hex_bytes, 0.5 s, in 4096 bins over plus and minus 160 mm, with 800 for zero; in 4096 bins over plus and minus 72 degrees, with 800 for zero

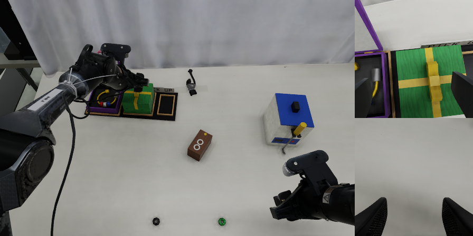R 252 522 139, -9 94 32, 96 0 27, 55. L -158 542 491, 6 85 53, 99 0 -12, 77. Camera 655, 0 83 56, 100 0 0

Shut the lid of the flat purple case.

80080080080080080070FB654517B582BA007D8872
